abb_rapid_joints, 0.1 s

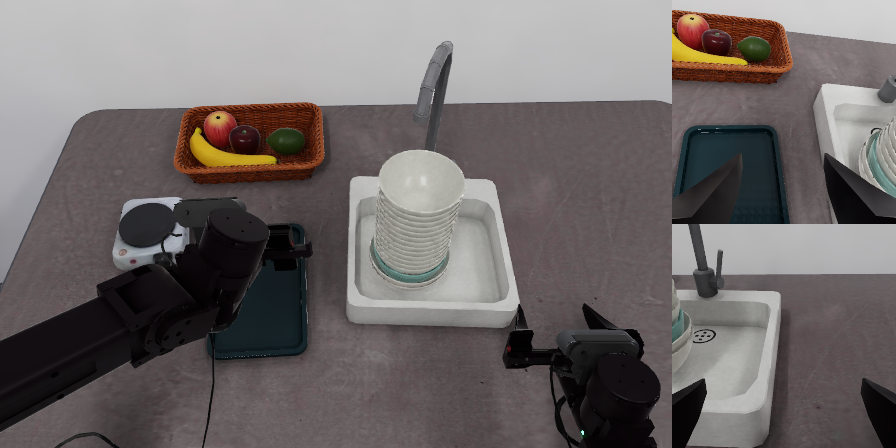R joints -2 4 1 -10 -2 0, 239 -311 125, 97 -2 -23, -2 -100 0, 92. L joints -47 72 56 -17 -31 -29, 320 95 228, 86 -18 -48, -10 -98 18, 49. Camera -116 4 781, 63 -2 -78, -3 -100 -1
T_ROB_R: MoveAbsJ [-2.4,4.1,1.3,-9.5,-1.6,-0.1], vmax, fine, tool0;
T_ROB_R: g_MoveTo 91.6;
T_ROB_L: MoveAbsJ [-47.2,71.7,55.9,-16.9,-31.3,-29.3], vmax, fine, tool0;
T_ROB_L: g_MoveTo 48.9;

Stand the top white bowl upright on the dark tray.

T_ROB_L: MoveAbsJ [-48.7,87.8,81.5,-34.1,-26.1,-36.6], vmax, fine, tool0;
T_ROB_L: g_MoveTo 31.6;
